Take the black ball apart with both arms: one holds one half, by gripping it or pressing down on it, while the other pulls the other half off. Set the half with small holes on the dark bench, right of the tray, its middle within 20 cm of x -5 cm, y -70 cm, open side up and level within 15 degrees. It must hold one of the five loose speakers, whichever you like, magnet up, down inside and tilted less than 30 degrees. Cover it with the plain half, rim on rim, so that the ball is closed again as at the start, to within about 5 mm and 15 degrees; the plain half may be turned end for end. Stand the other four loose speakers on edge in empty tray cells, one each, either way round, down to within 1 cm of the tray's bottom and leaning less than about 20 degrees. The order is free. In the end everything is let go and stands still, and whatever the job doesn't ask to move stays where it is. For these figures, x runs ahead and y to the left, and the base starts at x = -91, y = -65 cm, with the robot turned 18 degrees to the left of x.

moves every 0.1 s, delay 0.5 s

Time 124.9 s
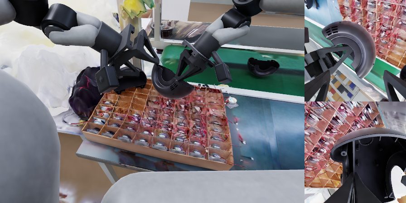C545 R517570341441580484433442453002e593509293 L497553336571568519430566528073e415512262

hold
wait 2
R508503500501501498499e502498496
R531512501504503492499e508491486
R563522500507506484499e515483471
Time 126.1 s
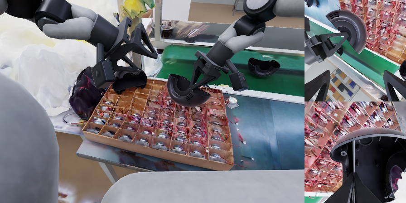C545 R534578339454588490423455454002e597506285 L497551336571568519430566528073e415511261

R554515448508507494499e505511427
R532515456508504497499e501515438
R515512470507502499499e499515453
R506506485505501500499e498511472
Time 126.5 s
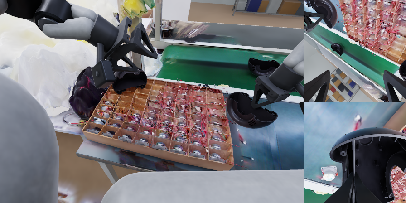C545 R581587326485599508408489462002e606499258 L497551336571568519430566528073e415511261

R501500498504500500499e499504488
R500499502
R500497504
R500498503
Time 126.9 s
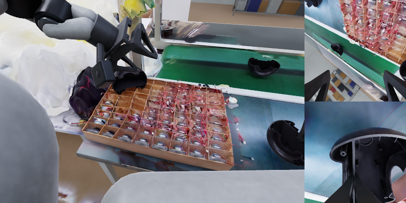C545 R602596305495598517405500470002e608502231 L497551336571568519430566528073e415511261

R500499502
R500499502
hold
hold
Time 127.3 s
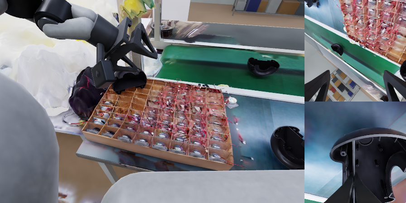C545 R603597302495598520405501470002e608505226 L497551336571568519430566528073e415511261

R500502501
R500505500
R500507500
R500508499
R501509499
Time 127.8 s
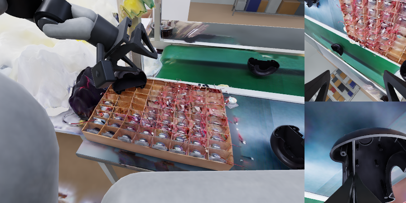C545 R603596303495598521405502470002e608505225 L497551336571568519430566528073e415511261

R502509499
R502508499
R502507499
R502508500
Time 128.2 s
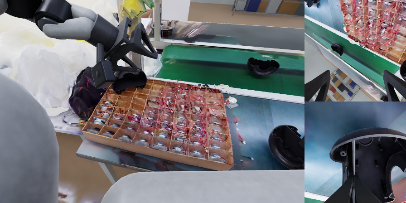C545 R602597303494597522405501470002e608505225 L497551336571568519430566528073e415511261

R503509500
R502509499e505502504
R500500500500500500499
R500500500500500500499
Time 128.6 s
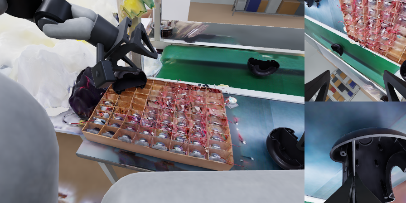C545 R602600303494597521405501469002e608505227 L497551336571568519430566528073e415511261

hold
hold
R501500500500500499519
R501500500500500499519
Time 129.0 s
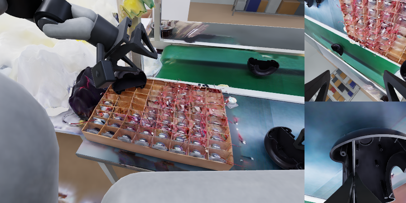C545 R602601305494597523405502469002e609505229 L497551336571568519430566528073e415511261

R501500500500500500513
hold
hold
hold
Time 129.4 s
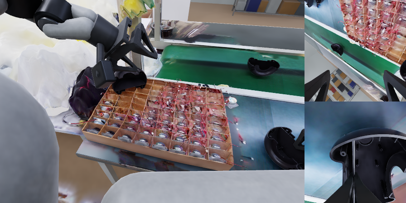C545 R602601304494597523405501469004e609505228 L497551336571568519430566528073e415511261

R501485497
R502471494
R496467511500509501531
R489472528498517502531
R485477534497518501517
R487481531496518501500
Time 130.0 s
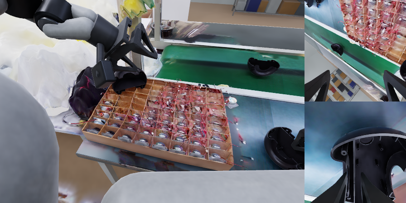C545 R602601304494597523405502469019e609505228 L497551336571568519430566528073e415511261

R492490516497510501500
R498498504
R500503496
R500503496
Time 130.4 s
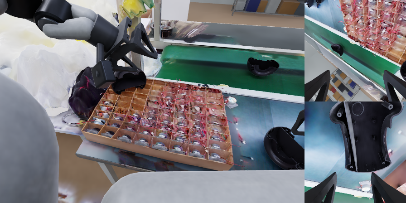C545 R600588311496597523401500485048e609503229 L497551336571568519430566528073e415511261

R500503496
R500503496
R500502498
hold
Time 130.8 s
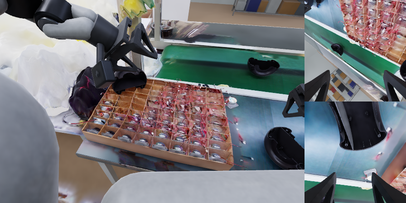C545 R597583318499597522400499497049e609501236 L497551336571568519430566528073e415511261

hold
hold
hold
R499500503e500499502
R497499512502503501500e500499507
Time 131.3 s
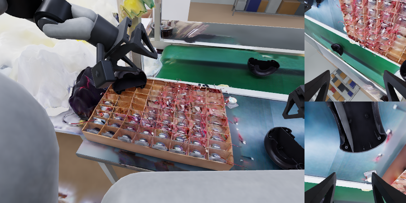C545 R597584318499598521400499497049e609501236 L497551336571568519430566528073e415511261

R493498526505506502500e501498513
R490496540509510502500e501498520
R488496548509513502500e501498525
R489498551508516503500e501500530
R488500555508520504500e500502534
R490504552505524505500e500504536
R490507548502527505500e499507538
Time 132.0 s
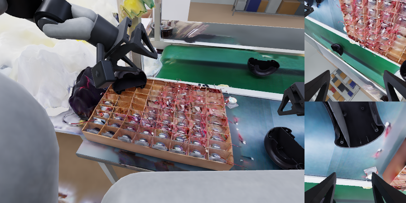C545 R595584323497597525400496503049e609500240 L497551336571568519430566528073e415511261

R491511541498529506500e498509538
R491518531494529507500e497512537
R491521522490529507500e497514535
R488524512487528507500e496515533
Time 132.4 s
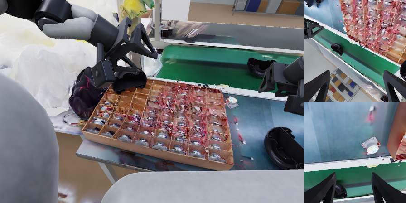C545 R591583342500593535404490525049e609500249 L497551336571568519430566528073e415511261

R485525504486526507500e495515529
R484523498485522507500e495514524
R484519495486518507500e496513520
R487513495489513505500e497510514
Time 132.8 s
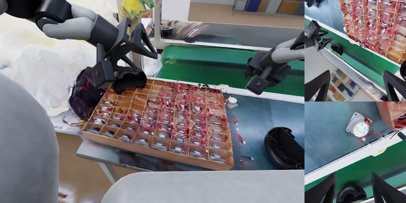C545 R589588360506595530427484566049e609505265 L497551336571568519430566528073e415511261

R491508497494507503500e498506509
R495502500498503501500e499502504
R498499502
R499498502
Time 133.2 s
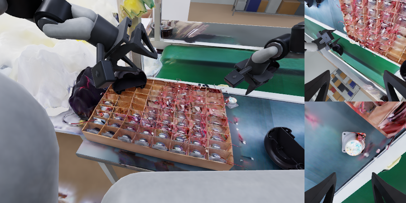C545 R584598360504600508456494590049e607510276 L497551336571568519430566528073e415511261

R499498502
R499498502
R499498502
R499499501
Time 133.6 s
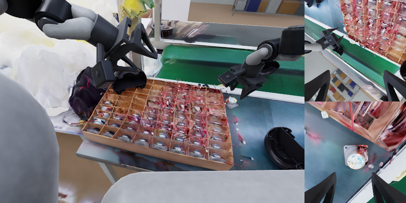C545 R581601359501600501464500593049e606512279 L497551336571568519430566528073e415511261

hold
hold
R499511501e500505504
R499532501e499515511
R498540499e498518513
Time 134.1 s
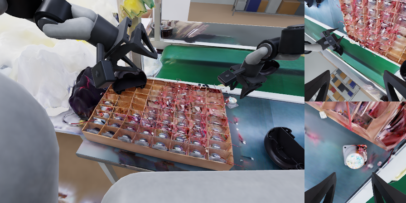C545 R581601359501600501465500594049e606513279 L497551336571568519430566528073e415511261

R499525498e499511507
R500507500
R502498504
R501497504
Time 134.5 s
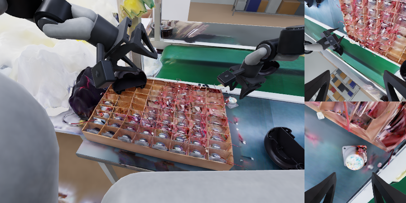C545 R581603360500600500466500594049e606514280 L497551336571568519430566528073e415511261

R501497504
R502498504
R501498503
R500498502
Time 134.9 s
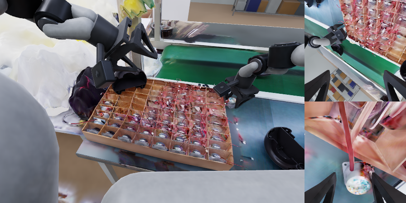C545 R580613358500600497466503594049e606518283 L497551336571568519430566528073e415511261

hold
hold
hold
hold
R500500500500500500473
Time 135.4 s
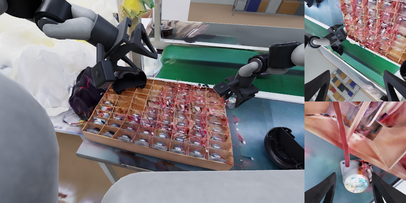C545 R580613358500600499465501594049e606518283 L497551336571568519430566528073e415511261

R500500500500500500473
R500500500500500500486
R500500500500500500490
R500500500500500500490
R500500500500500500490
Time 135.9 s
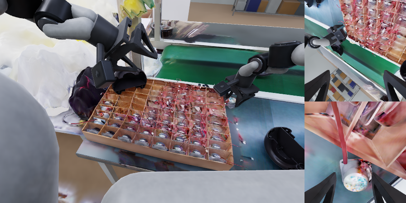C545 R580612359500600499465501594043e606518283 L497551336571568519430566528073e415511261

R500485500
R500470500
R504464485500502500490
R508468469499504500490
R513474458498505500490
R514474459499505500490
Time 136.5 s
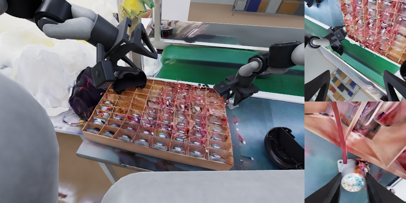C545 R580612359501600500465501594033e606517282 L497551336571568519430566528073e415511261

R513472460499505500490
R512472461499505500490
R508484475499503500490
R503495490
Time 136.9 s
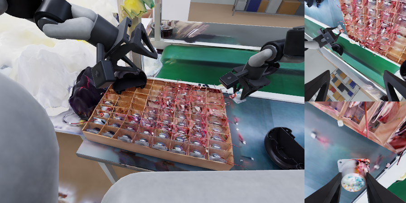C545 R581599353500600501467499594033e608509273 L497551336571568519430566528073e415511261

R499502496
R499503496
R499502495
R499502496
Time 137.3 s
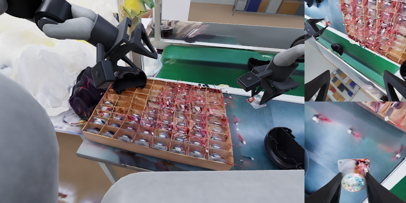C545 R586589339501600502472499596033e610503257 L497551336571568519430566528073e415511261

R500502498
hold
hold
hold
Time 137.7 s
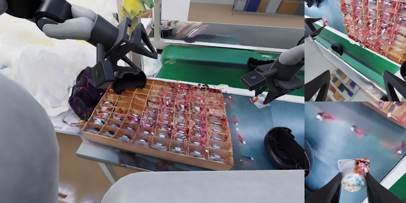C545 R587587338501600502473498596033e610502255 L497551336571568519430566528073e415511261

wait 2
R506499492e500499492
R520497471499501497490e500496469
R531495447499501496490e499497441
R530494436502501497490e495503423
R518499436503501500490e490513420
R504504446503501503490e487519432
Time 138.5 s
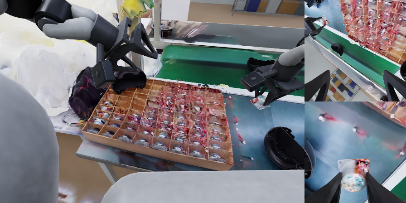C545 R587588336501600500473500596033e611503252 L497551336571568519430566528073e415511261

R497500471504500503490e490516456
R498493496505499500490e496508482
R501495503
R502496503
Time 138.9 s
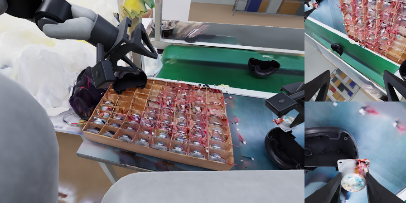C545 R595589317504600498473503596033e610503235 L497551336571568519430566528073e415511261

R502497503
R502497503
R502497503
R501497503
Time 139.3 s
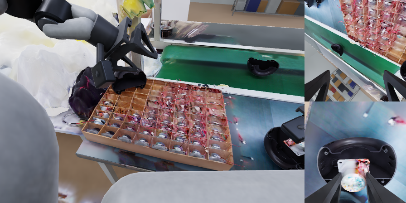C545 R595592301500600499474501597033e607508216 L497551336571568519430566528073e415511261

R500498502
hold
hold
hold
R500502500e501499502
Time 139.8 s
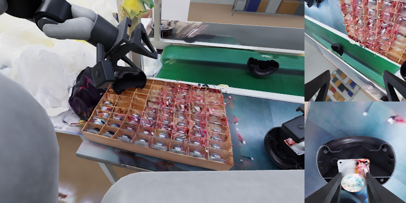C545 R596591301500600499474501597033e607508216 L497551336571568519430566528073e415511261

R500507500500498500490e501498505
R500512497e502498506
R499508498e501499504
R500505498
R500503499
R500503499
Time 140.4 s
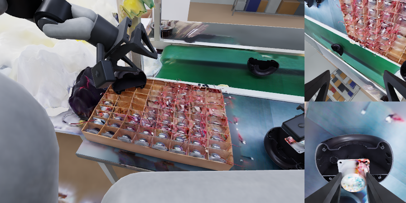C545 R596590302501600501473500596033e607508216 L497551336571568519430566528073e415511261

R500503499
R500503499
hold
hold
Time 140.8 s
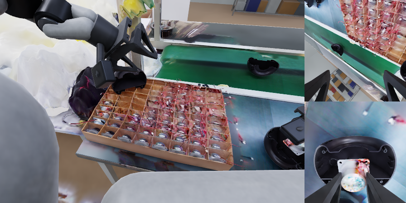C545 R596593302501600500472500596033e607508217 L497552336571568519430566528073e415511261

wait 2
R499503500
R499505500
R500506500
R501506500
R501507500
R502507500
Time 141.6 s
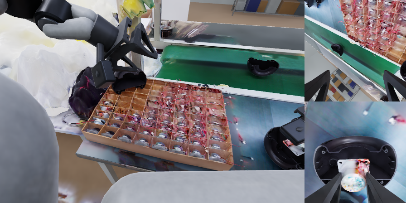C545 R596593302501600500472500596033e607508218 L497552336571568519430566528073e415511261

R502506500
R502506500
R502507501
R502507501
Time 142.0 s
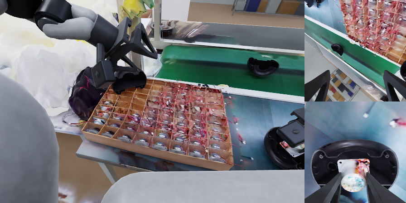C545 R595596302500600500471500596033e608507219 L497552336571568519430566528073e415511261

R502506500
R502506500
R502507500
R502506500
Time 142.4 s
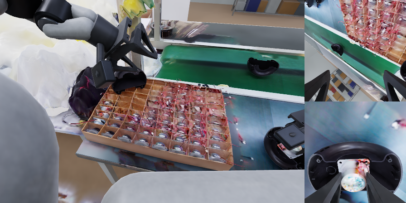C545 R595598302500600500471500596033e608507220 L497552336571568519430566528073e415511261

R502505500
R502505501
R502507500
R502507500
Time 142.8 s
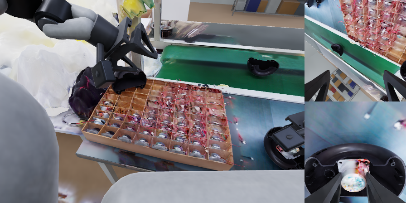C545 R595601302500600500471500596033e608506222 L497552336571568519430566528073e415511261

R502507500
R502506500
R502507500
R502507501
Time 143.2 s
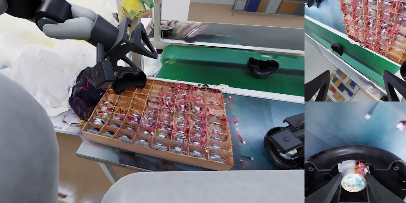C545 R595603302500600500471500596033e609506224 L497552336571568519430566528073e415511261

R501506500
R502506500
R502507500
R502506500
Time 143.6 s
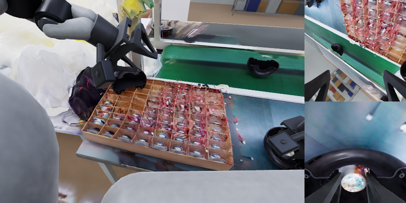C545 R595606302500600500471500596033e609506226 L497552336571568519430566528073e415511261

R502503500
R500500500
hold
R500499500
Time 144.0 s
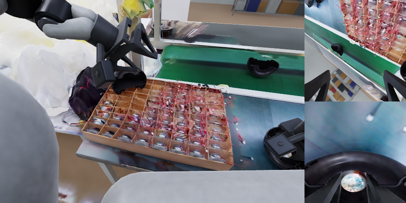C545 R595608302500600500471500596033e610506228 L497552336571568519430566528073e415511261

hold
R501499500500500500514
R501500500500500500512
R501499499500500500508
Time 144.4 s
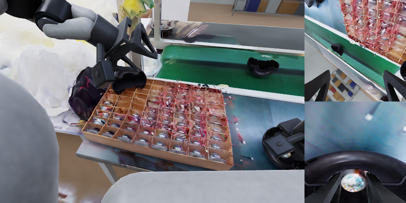C545 R595609302500600500471500596033e610505229 L497552336571568519430566528073e415511261

R500499499
hold
hold
R500476500
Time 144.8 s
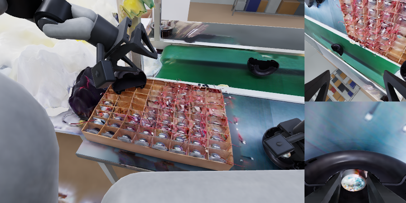C545 R595609302501600500471500596039e610505229 L497552336571568519430566528073e415511261

R500453500
R507439507
R512441506
R515444504500499500500
R516444504
R515444503
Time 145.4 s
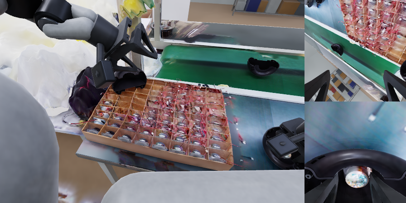C545 R595604301501600499471501596043e609506225 L497552336571568519430566528073e415511261

R514444503
R514444504500499500500
R514444504
R507467503
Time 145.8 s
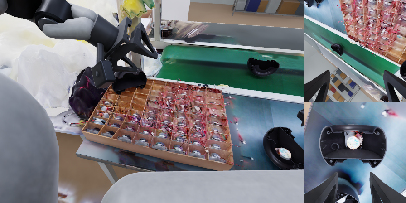C545 R600579304501600500470500595043e607508215 L497552336571568519430566528073e415511261

R500491501
R497502499
R498501499
R498501499
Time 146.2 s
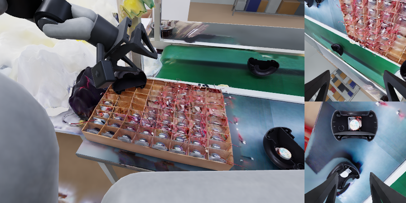C545 R606559305500600500471500596043e606507213 L497552336571568519430566528073e415511261

R498501499
R498501499
hold
hold
